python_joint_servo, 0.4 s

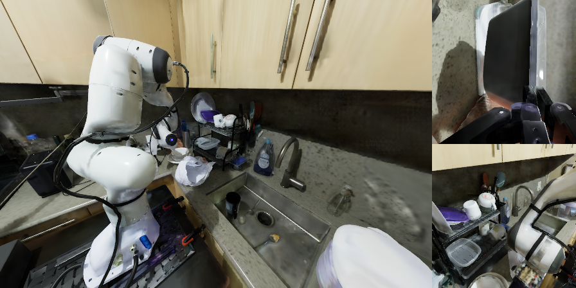R joints 29 20 26 -133 137 140 -78, 562 -292 176, 92 -6 -38, 38 -4 93, 2. Camera -402 -12 579, 66 -62 -41, -68 -74 2
arm.servo_j([0.503, 0.345, 0.445, -2.326, 2.393, 2.440, -1.357])
arm.gripper.move(0.002)

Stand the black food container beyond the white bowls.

arm.servo_j([0.538, 0.538, 0.404, -2.217, 2.450, 2.405, -1.495])
arm.gripper.move(0.000)
